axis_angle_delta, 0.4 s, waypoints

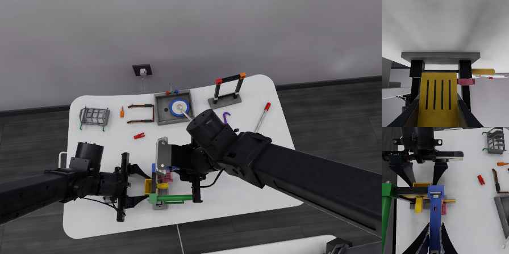R 269 11 149, 9 62 -78, 99 -11 3, 13. L 242 92 65, -8 -76 -64, 99 -11 0, 40. Camera 135 -7 743, 37 -5 -93, -13 -99 0

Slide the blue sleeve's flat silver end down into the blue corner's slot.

right position: 0.0 0.0 0.3; rotation: 1.00 -0.06 0.01 0.2; gripper: 0.0
left position: 0.0 0.0 0.0; gripper: 0.0
